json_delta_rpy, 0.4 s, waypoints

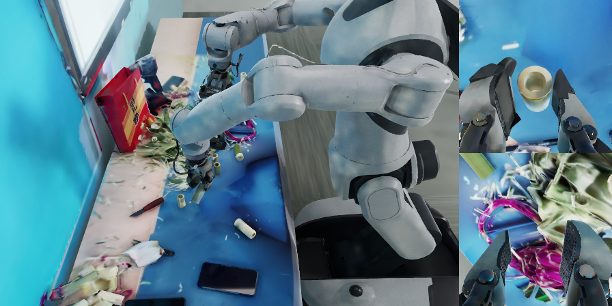R 426 -185 168, 7 16 -98, 93 -37 0, 41. L 470 109 79, -6 -7 -100, -83 56 1, 27. Camera 388 916 942, 0 -74 -67, -100 1 -1

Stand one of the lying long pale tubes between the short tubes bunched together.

{"right": {"position": {"x": -0.1, "y": 0.1, "z": 0.1}, "grip": 0.35}, "left": {"position": {"x": 5.0, "y": -54.1, "z": 23.1}, "rotation": {"roll": -17.7, "pitch": 11.4, "yaw": 13.7}, "grip": 0.14}}
